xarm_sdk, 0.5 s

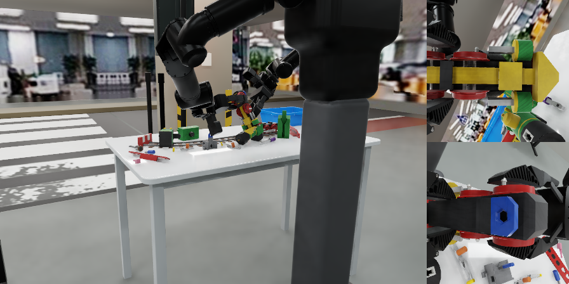R 386 48 142, -44 69 -58, 87 19 -45, 36. L 401 86 192, 18 -98 -5, 88 18 -45, 64. Camera -729 828 344, 86 -46 -23, -47 -88 0
right.set_servo_cartesian([386.3, 48.4, 141.8, -142.3, -43.3, 74.4])
right.set_gripper_position(309)
left.set_servo_cartesian([400.8, 85.9, 192.3, -96.4, 63.2, -175.3])
left.set_gripper_position(555)

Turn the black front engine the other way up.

right.set_servo_cartesian([385.4, 48.2, 141.9, -142.0, -43.4, 74.4])
right.set_gripper_position(0)
left.set_servo_cartesian([397.3, 106.8, 190.9, -97.6, 63.0, -176.0])
left.set_gripper_position(574)
